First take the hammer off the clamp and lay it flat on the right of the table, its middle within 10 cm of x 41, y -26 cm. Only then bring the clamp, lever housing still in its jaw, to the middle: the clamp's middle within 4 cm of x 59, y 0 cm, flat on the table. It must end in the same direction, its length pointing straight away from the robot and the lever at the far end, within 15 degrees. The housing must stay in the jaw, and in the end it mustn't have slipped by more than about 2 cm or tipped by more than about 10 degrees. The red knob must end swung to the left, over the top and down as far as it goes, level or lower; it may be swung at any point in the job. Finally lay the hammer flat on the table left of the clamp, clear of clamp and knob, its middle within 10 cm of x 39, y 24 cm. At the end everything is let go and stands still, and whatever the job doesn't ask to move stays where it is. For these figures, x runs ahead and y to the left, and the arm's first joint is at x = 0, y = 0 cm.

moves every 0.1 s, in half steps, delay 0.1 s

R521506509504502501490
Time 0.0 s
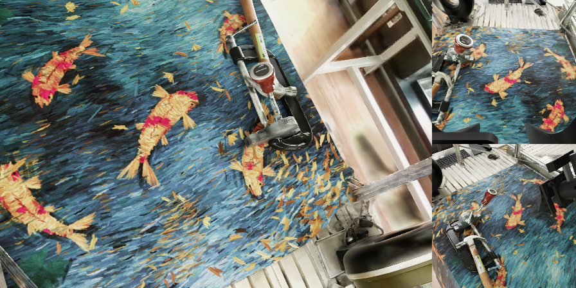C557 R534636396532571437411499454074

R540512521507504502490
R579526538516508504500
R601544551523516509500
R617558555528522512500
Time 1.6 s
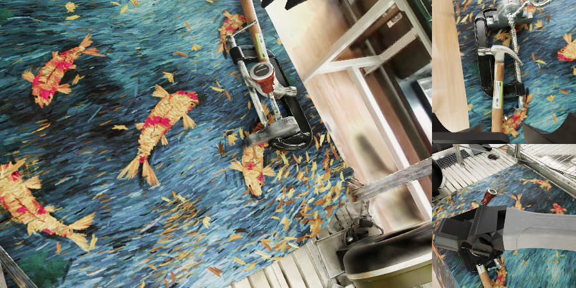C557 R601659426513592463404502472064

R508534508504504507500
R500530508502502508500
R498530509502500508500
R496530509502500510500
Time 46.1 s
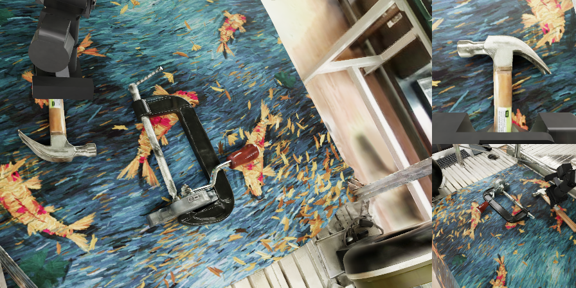C557 R491692359509594466403501477027

R500496500500500498474
R500496498498500499474
R502496500498500500474
hold
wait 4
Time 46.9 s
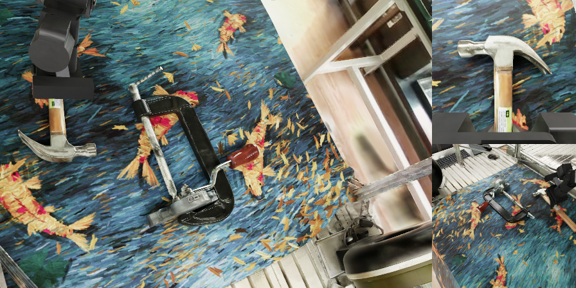C557 R491692359509593465403501477027

hold
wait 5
R502478491
R502458483
R510424481
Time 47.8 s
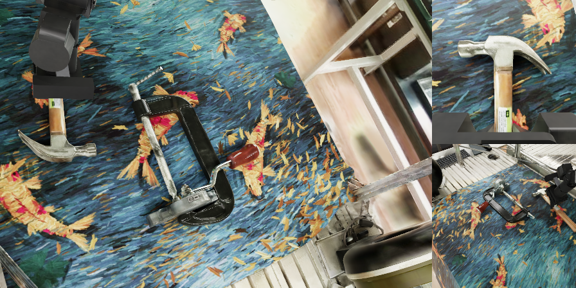C557 R491692360509594468403501477027

R518392471494500500490
R527378469484498500490
R535372475475498500490
R535376483473498500490
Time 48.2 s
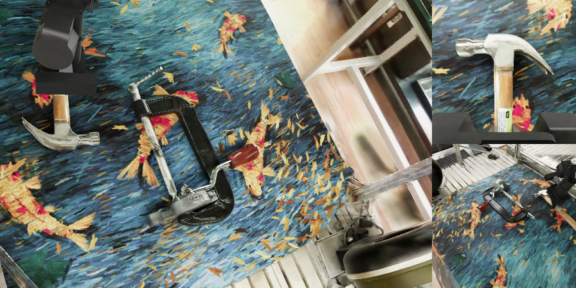C557 R494687365509597477403504478027

R527376485473498500490
R516398480475500500490
R508424482480500501490
R505440480484500500490
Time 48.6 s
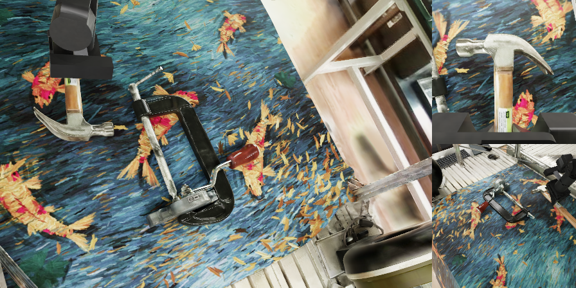C557 R497678365509596472403503477027

R506444482484498500490
R505442480484498500490
R505442480484498500490
R505444480484498500490
R505450480485498499490
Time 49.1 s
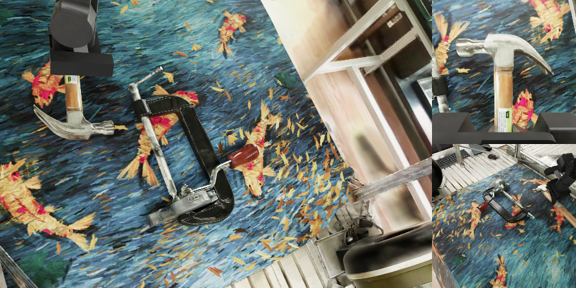C557 R497676365509595470403502477027

R503466481490498500490
R500482484494500500490
R499492488
R500498494
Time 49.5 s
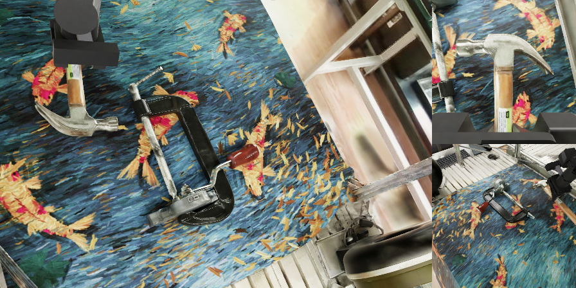C557 R497671363509594466403501477027

R499500494
R499500494
R499500496
R500504498
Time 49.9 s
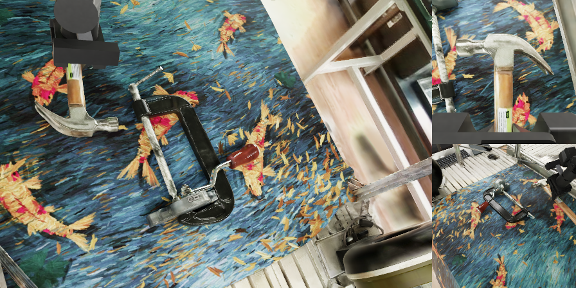C557 R497671363509593465403501477027

R498506500
R498506500
R498506500
R498506500
R498506500
R517498512
R538490521
R579474544
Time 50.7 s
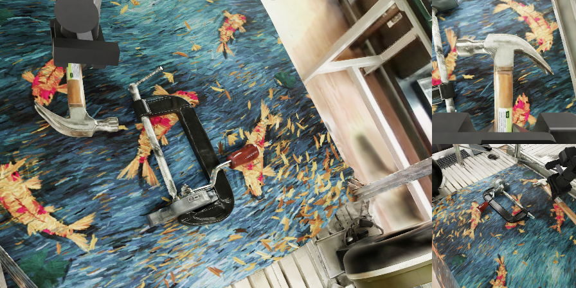C557 R498671363508593465403501478027

R611458567
R635456586
R640464589
R633486588504506499490
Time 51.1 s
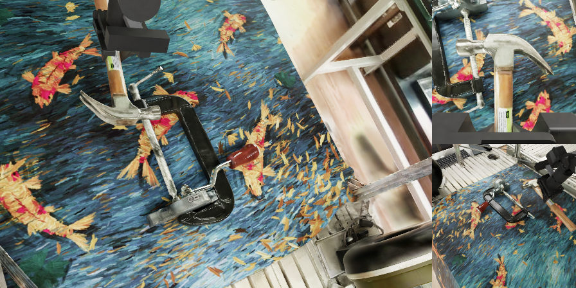C557 R521662371512592463404501472027

R624506591507510502490
R619518590507512504490
R619520588507512504490
R618522584505514505490
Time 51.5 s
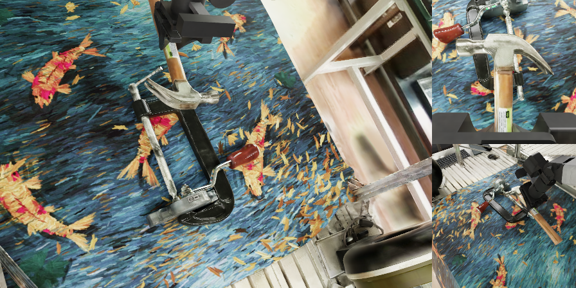C557 R545661383513592464404502471027

R616526578505514505490
R618538568503514505490
R623552556501514506490
R622576550501514506490
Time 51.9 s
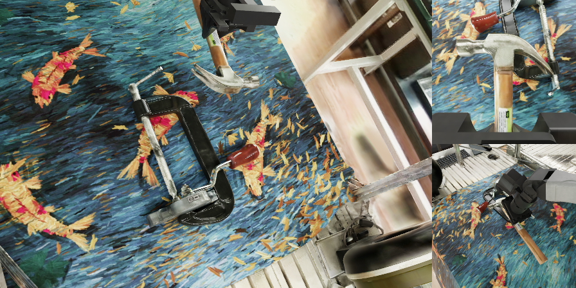C557 R568662397513592464404502471027

R615594550504514507490
R599598541502512508490
R588596532500512506490
R563584519498512507490
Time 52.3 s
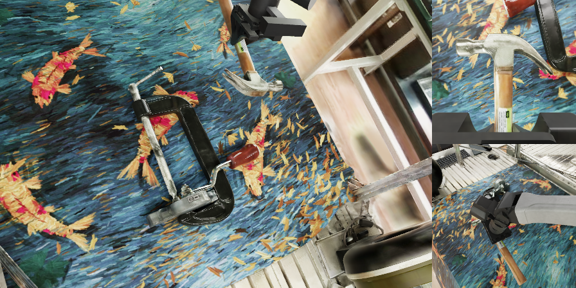C557 R587675406512593466404502472027

R544574510497510505490
R521572503497508505490
R508572498498506507490
R496574499498506509490
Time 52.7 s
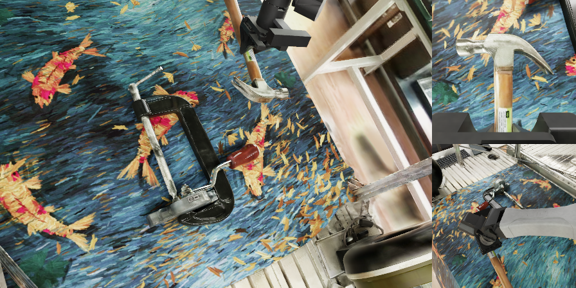C557 R595682407514592464403505475027

R483580504501504514490
R476574510504502516490
R469568516506500517490
R469562518506500517490
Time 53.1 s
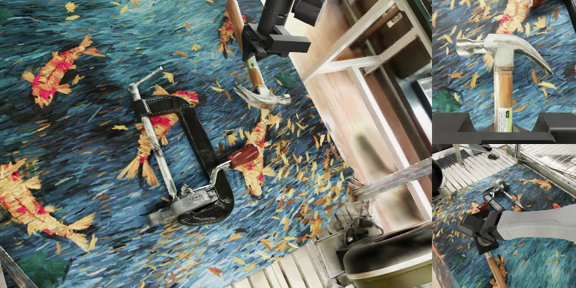C557 R596685406514592463403505476027

R471556515504500516490
R473554515504500516490
R471554515504500516490
R475546515506500515490
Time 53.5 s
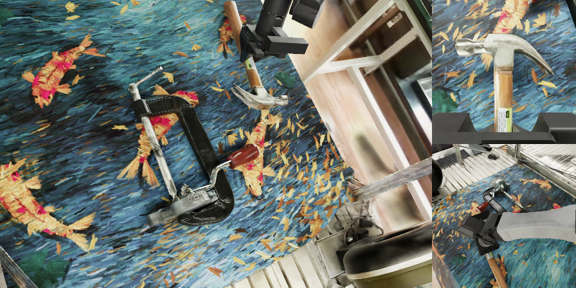C557 R595688406512592463403503476027

R484530510502500510490
R493512504
R494502501
R494502501
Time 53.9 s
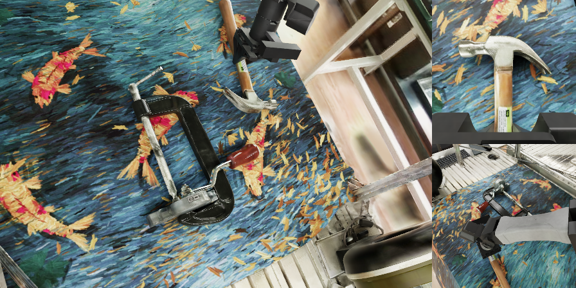C557 R593692407509593464403500476027

R494502501
R494502501
R494502501
R494502501
R494502501
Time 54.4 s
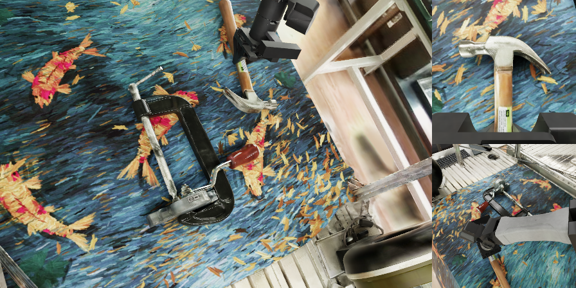C557 R593692407509593464403500476027

R496502501
R496502501
R496502501
R496502501502500501538
R496502501502500501538
R497502503502500501535
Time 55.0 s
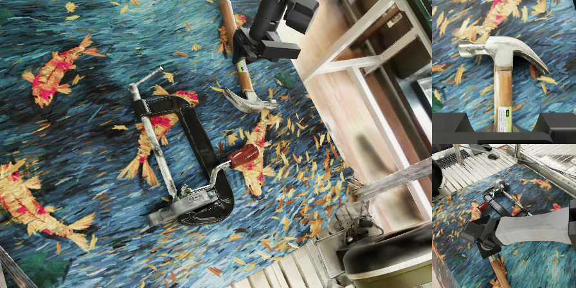C557 R593692407508593463403499476051

R502500501502500500513
R509502504
R509502504505500495500
R509502504505500495500
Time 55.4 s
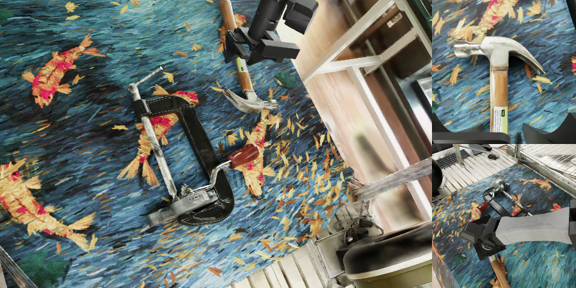C557 R592692407507593463403497477063

R507502504
R507500502
R501478506
R497456511
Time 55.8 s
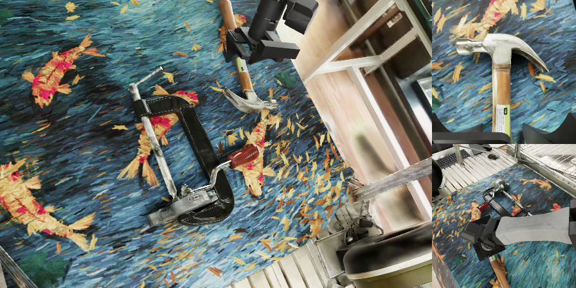C557 R593692408508593465403499476063

R491412521
R492370527
R508350523491498490500
R518348516488498486500
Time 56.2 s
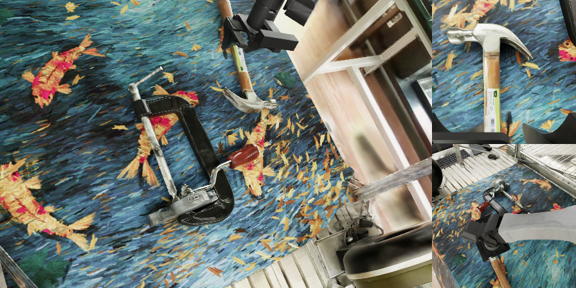C557 R587681414502595469403495477063

R519380510488500486500
R512414505491500490500
R508448500492500494500
R508464498493500496500
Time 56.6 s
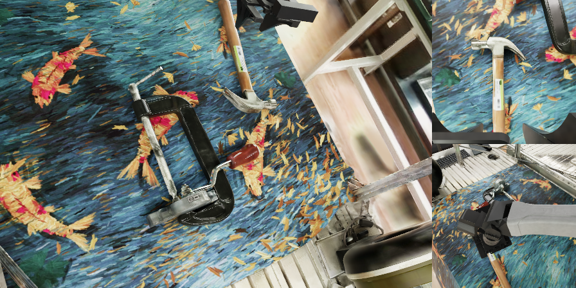C557 R588669416506594467403498476063

R507468496493500496500
R509468496493500496500
R509468496493500496500
R509468496492500494500
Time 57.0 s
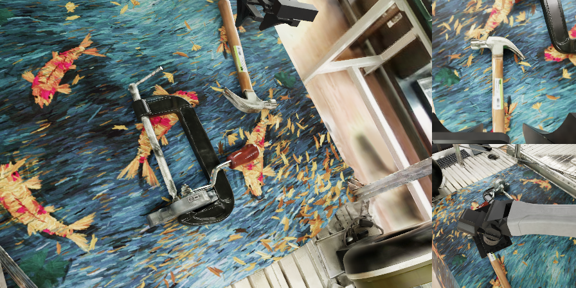C557 R589668416506594467403498477063

R507474496493500496500
R503480497
R501486496
R500494498
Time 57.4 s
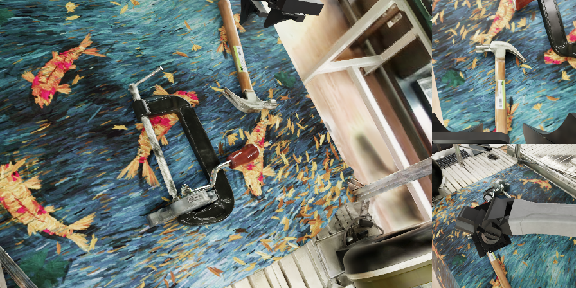C557 R590665415508593464403499476063

hold
hold
hold
hold
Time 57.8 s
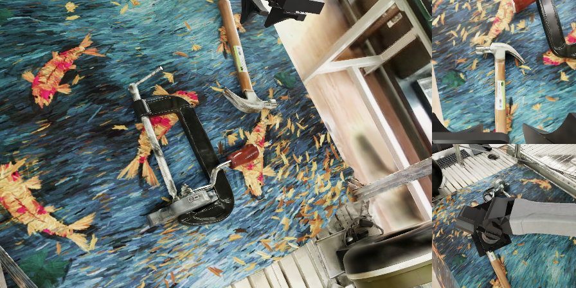C557 R590665415508593464403499477063

hold
hold
hold
hold
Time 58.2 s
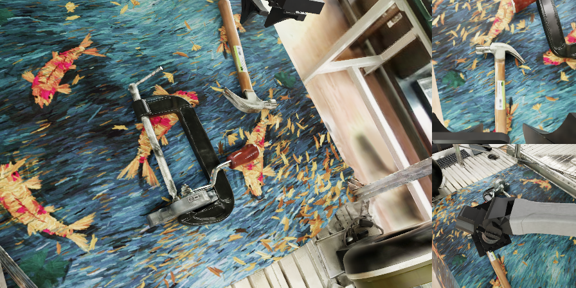C557 R590665415508593464403499477063

hold
hold
hold
hold
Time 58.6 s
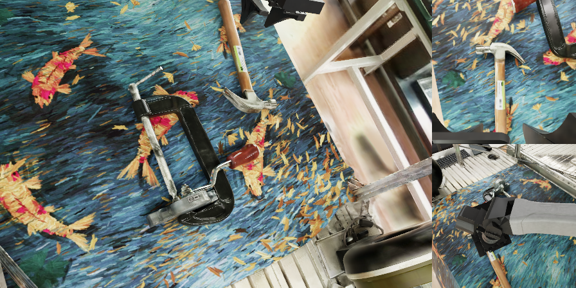C557 R590665415508593464403499477063

hold
hold
hold
hold
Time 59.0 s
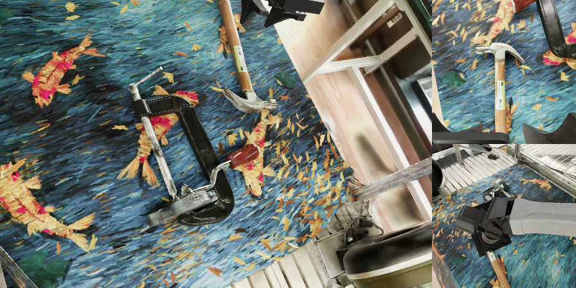C557 R590665415508593464403499477063

done
